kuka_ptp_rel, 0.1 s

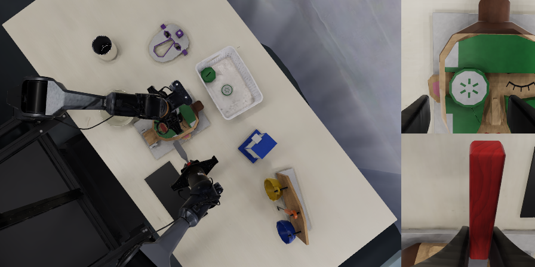R joints 12 102 -55 31 48 83, 289 -158 80, 1 37 -93, -100 6 2, 14. L joints -36 117 -93 5 62 -39, 350 22 119, 20 0 -98, -6 -100 -1, 57. Camera 348 -131 1175, 3 3 -100, 80 -60 0

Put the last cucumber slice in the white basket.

R: GRIP(0.0)
L: PTP_REL {A1 0.04, A2 1.07, A3 -1.02, A4 -0.61, A5 0.60, A6 0.17}
L: GRIP(52.7)
